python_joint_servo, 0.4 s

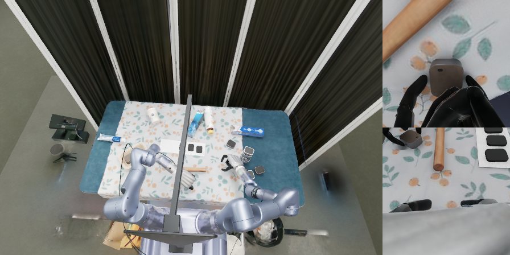R joints 20 -82 24 -88 -75 30 -1, 372 -208 48, -7 76 -64, 100 6 -4, 44, tips -14 90 125, -25 127 141, -30 80 93, -38 85 71, -52 85 59. L joints -86 -110 43 -40 110 81 7, 255 1 18, -12 8 -99, -57 -82 0, 56, tips 24 85 125, 42 132 138, 34 78 80, 43 82 63, 56 84 49. Camera -140 -34 1329, 52 3 -86, 7 -100 1
right.servo_j([0.341, -1.434, 0.424, -1.536, -1.310, 0.530, -0.019])
right.gripper.move(0.044)
right.move_thumb(-0.014, 0.090, 0.125)
right.move_index(-0.025, 0.127, 0.141)
right.move_middle(-0.030, 0.080, 0.093)
right.move_ring(-0.038, 0.085, 0.071)
right.move_little(-0.052, 0.085, 0.059)
left.servo_j([-1.499, -1.913, 0.749, -0.693, 1.921, 1.414, 0.114])
left.gripper.move(0.056)
left.move_thumb(0.024, 0.085, 0.125)
left.move_index(0.042, 0.132, 0.138)
left.move_middle(0.034, 0.078, 0.080)
left.move_ring(0.043, 0.082, 0.063)
left.move_little(0.056, 0.084, 0.049)

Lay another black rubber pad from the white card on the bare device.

right.gripper.move(0.042)
left.servo_j([-1.521, -1.889, 0.746, -0.744, 1.916, 1.407, 0.132])
left.gripper.move(0.063)
